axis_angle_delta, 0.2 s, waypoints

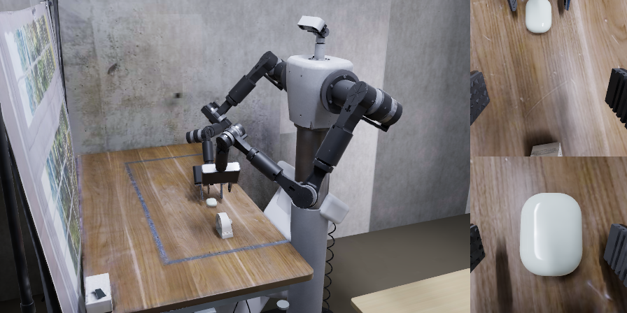R 466 -53 34, 8 49 -87, 99 -17 -1, 80. L 479 93 134, -9 -49 -87, -99 17 1, 79. Camera 988 1677 882, -32 -88 -34, -94 34 0

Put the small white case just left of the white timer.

right position: 0.3 -4.2 3.5; rotation: -1.00 0.08 -0.01 6.6; gripper: 8.0
left position: -0.1 -3.9 -0.9; rotation: -0.96 -0.24 0.18 0.4; gripper: 8.0
